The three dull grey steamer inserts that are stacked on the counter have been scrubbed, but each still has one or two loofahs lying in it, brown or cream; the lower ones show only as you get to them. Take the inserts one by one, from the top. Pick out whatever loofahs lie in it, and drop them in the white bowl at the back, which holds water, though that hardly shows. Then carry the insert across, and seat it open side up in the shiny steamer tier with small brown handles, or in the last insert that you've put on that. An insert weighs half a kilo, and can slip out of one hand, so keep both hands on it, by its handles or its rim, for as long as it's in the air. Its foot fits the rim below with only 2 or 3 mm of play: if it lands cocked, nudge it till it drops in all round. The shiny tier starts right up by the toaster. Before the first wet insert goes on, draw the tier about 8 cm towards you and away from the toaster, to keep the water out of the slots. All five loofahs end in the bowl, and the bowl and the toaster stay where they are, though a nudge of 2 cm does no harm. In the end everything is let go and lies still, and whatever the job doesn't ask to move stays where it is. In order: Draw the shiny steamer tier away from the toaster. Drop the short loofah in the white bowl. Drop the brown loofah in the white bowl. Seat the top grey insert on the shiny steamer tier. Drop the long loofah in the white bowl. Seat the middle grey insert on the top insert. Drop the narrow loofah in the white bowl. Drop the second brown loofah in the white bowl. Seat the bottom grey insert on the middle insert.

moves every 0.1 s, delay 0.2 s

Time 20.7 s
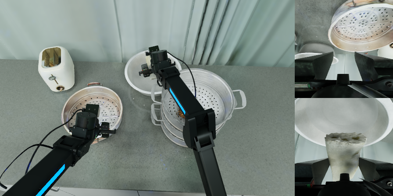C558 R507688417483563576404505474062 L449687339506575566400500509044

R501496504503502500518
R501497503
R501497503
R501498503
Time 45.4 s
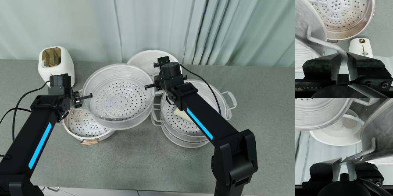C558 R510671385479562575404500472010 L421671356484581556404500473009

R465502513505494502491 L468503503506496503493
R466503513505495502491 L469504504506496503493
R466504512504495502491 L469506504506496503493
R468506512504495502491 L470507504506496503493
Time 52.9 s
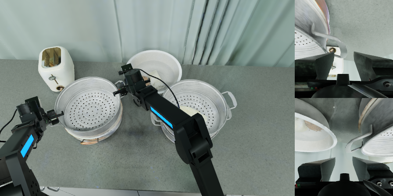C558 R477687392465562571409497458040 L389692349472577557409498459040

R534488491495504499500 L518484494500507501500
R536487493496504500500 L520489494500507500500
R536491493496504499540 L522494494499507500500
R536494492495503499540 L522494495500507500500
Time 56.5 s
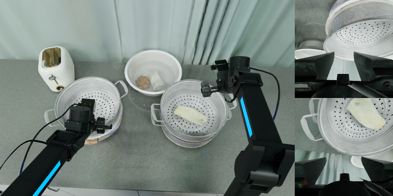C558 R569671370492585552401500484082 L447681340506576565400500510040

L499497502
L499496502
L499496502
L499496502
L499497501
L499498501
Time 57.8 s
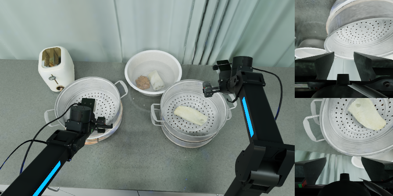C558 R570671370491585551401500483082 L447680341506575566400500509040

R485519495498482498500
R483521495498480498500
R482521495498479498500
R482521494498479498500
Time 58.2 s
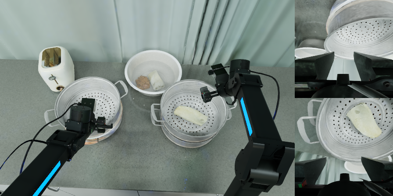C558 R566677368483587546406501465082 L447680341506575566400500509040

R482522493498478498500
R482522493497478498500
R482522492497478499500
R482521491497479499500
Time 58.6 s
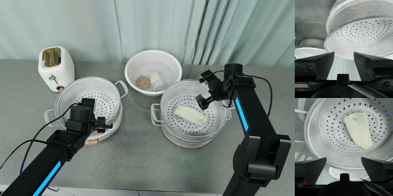C558 R560685366475589538419502442082 L447680341506575566400500509040

R483519492498480499500
R487514494498486499500
R489512495498488500500
R490510495498489500500
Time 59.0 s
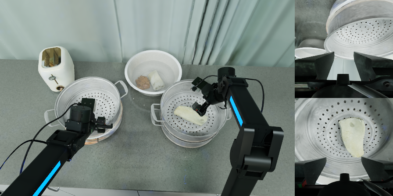C558 R555692364469591528434501425082 L447680341506575566400500509040

R490510494498489500500
R490509494498491500500
R492506496499494500500
R493505497499494501500
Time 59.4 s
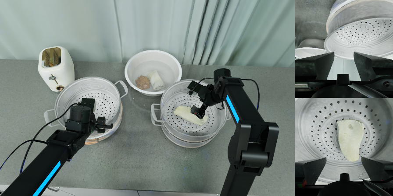C558 R553695363467591523444501417082 L447680341506575566400500509040

R493506496498494501500
R493508495498493500500
R492508495498493500500
R493505496499495501500
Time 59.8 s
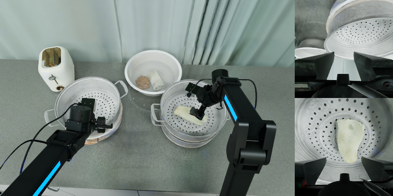C558 R551697363466592520449500414082 L447680341506575566400500509040

R496503497
R497501497
R497501497
R497501497
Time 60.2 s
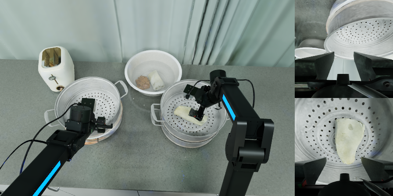C558 R550698363465592519453501412082 L447680341506575566400500509040

R497502497
R498502497
R498501498
hold
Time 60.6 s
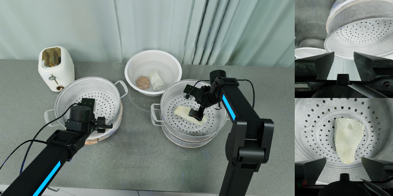C558 R550698362464592519453500412082 L447680341506575566400500509040

hold
hold
hold
hold
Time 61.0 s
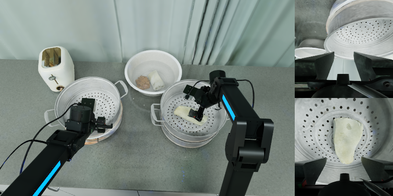C558 R550698362464592518453499411082 L447680341506575566400500509040

R500509500
R500518500
R501523501
R501520503
R501516504
R501509503
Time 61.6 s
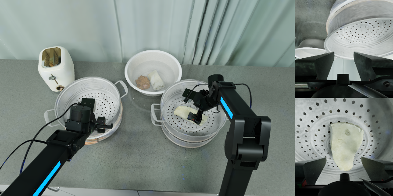C558 R549706361464592517454498411082 L447680341506575566400500509040

R501507503
R501507503
R501508502
R501508501
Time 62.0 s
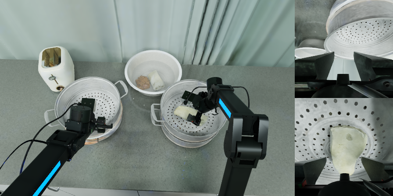C558 R549710362464592518454499411082 L447680341506575566400500509040

R500508502
R501508502
R501505502
R501502502500500499460
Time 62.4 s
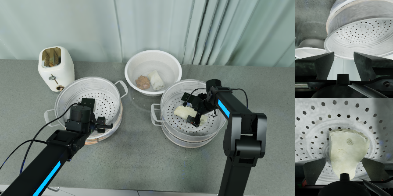C558 R549713361464592517454499411082 L447680341506575566400500509040

R501500502500500499460
R501500501501500499460
R501500501501501499465
R501499501501501499466
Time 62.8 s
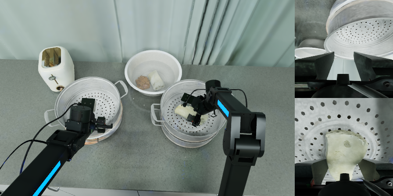C558 R549714362464592517454498411061 L447680341506575566400500509040

R501499501500500499466
hold
hold
hold
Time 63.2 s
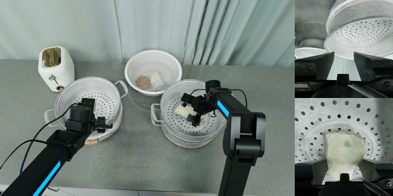C558 R549713362465592518454499411060 L447680341506575566400500509040

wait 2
R499487504503503503490
R497474508505505505490
R491455517509509507490
R487445524511512509490
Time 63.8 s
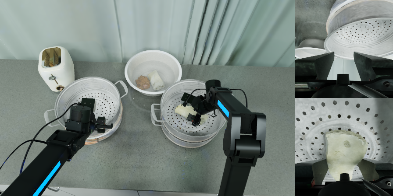C558 R549710363464591520451500413060 L447680341506575566400500509040

R481444530511513509490
R476448534510513508490
R476461531507512506490
R479469529506511505490
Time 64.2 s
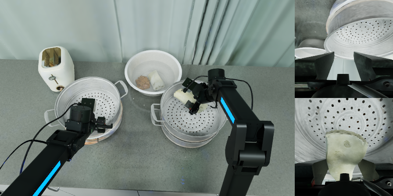C558 R543690373461584538439507421060 L447680341506575566400500509040

R482477528505511503490
R483481528504510503490
R481483529505510502490
R480485530505510502490
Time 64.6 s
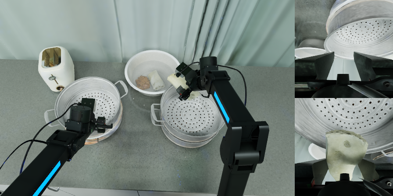C558 R535680384462579548429509430060 L447680341506575566400500509040

R479488531505510502490
R479489531505510503490
R480493532505511503490
R480495532505511503490
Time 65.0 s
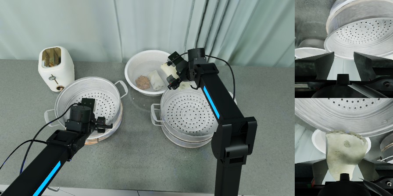C558 R527676394466576556422511438060 L447680341506575566400500509040

R479500532505512502490
R479503532505512503490
R480509531506513503490
R482513530506513503490
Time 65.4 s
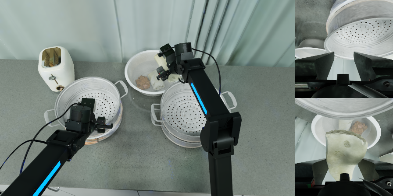C558 R518676406472571564415512449060 L447680341506575566400500509040

R485518528506513504490
R487522525506513504490
R490526522505513504490
R492528519505513504490
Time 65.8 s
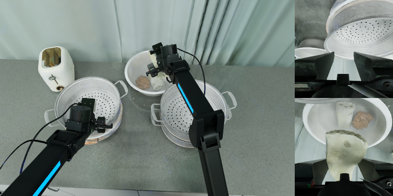C558 R511684415479567571408511462060 L447680341506575566400500509040

R494530515505512504490
R497531512504512504490
R499519508503508503490
R500518506503507503490
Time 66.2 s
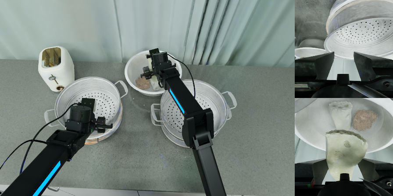C558 R508696419486565575403508475060 L447680341506575566400500509040

R500516506503507503490
R500518506503507503490
R500515504502505502490
R500511504502505501490
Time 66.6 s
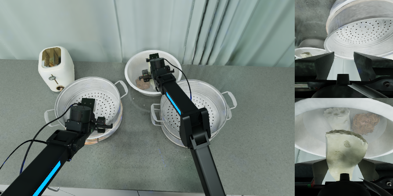C558 R508704420490564576402505482060 L447680341506575566400500509040

R501508504502505501490
R500509503502504501490
R500508503502504501490
R501507503502504501490
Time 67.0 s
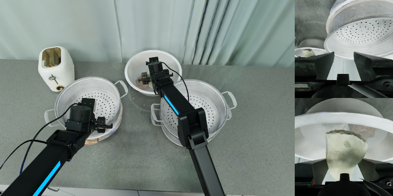C558 R507708420492564577401504486060 L447680341506575566400500509040

R501508503501504501490
R501507503501503501490
R501506503501503501490
R502503503502502500524
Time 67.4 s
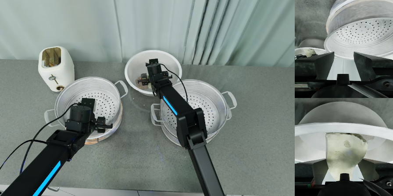C558 R507711420493564576401503489060 L447680341506575566400500509040

R502501503502502500524
R501499503502502500519
R501499503
R501499503
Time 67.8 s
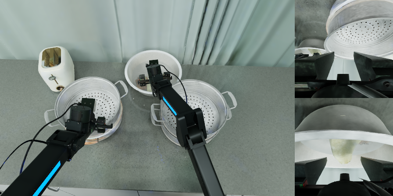C558 R507712420493564577401502489082 L447680341506575566400500509040

R502500502
R502500502
hold
hold
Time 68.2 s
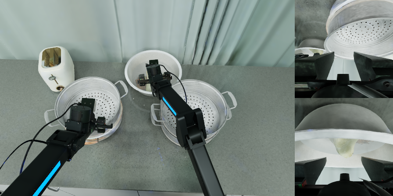C558 R507711421494563577400503491082 L447680341506575566400500509040

hold
hold
R507490501499499499500 L507500502
R514479502498499498500 L513500504
R522470500497498498500 L515500505500498500500
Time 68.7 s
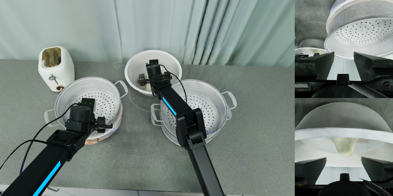C558 R508711421495563577400503491082 L448680341506575566400500509040

R526464499498498499500 L513499505
R524468497499497499500 L510499504
R524476492498497499500 L513499505500497500500
R525480489498497499500 L516500506500496500500
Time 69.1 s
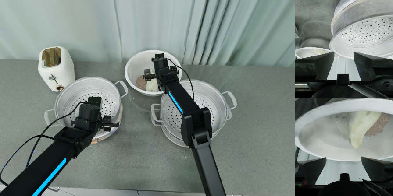C558 R517700421495565576401504490082 L453680343505575566400500508040

R527480488 L518500505499496500500
R528478488 L517501505499496500500
R528479487501498501460 L517501505499496500500
R527480487501497501460 L517501505499496500500
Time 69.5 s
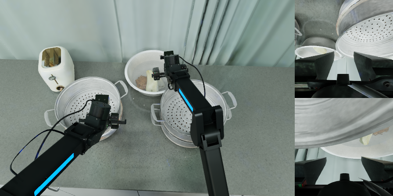C558 R527694416495567574401505489082 L460680345503575566400500505040

R528483487501497501471 L517501505499496500500
R528484486501498501491 L517501505500496500500
R528485485 L517501505499496500500
R528485485502498501500 L517501505499495500500
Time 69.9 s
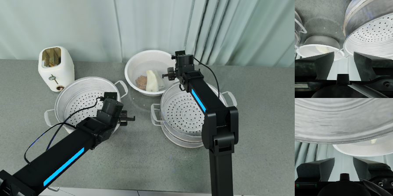C558 R539690410494567574401504488041 L468680347501576566400500502040

R528486485502497501500 L517501505499495500500
R528487485502497501500 L516502505499496501500
R528487485502497501500 L516502505499496501500
R528487485502497501500 L516502504499496501500
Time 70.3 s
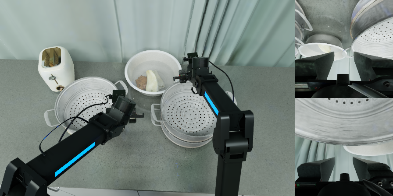C558 R551686403493567574401503488041 L476680350499576565400501498040

R528488484502497501500 L516503504499496500500
R528489484 L516503505499495500500
R528490484 L517503505499495501500
R528490484502497500500 L516504504500496501500
